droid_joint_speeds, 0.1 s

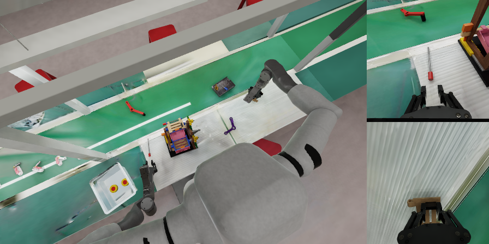R joints 39 66 -57 -66 -24 -27 69, 346 -532 42, -8 -4 -100, 91 41 -9, 21. L joints -26 77 109 -116 -49 -33 43, 262 251 36, 81 -25 -53, -30 -96 0, 25. Camera 129 95 1014, 26 -13 -96, -45 -89 0

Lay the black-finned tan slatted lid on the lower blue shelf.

[-0.08, 0.31, -0.02, -0.94, -0.15, -0.27, -0.15, 1.00, 0.00, 0.00, 0.00, 0.00, 0.00, 0.00, 0.00, 0.66]
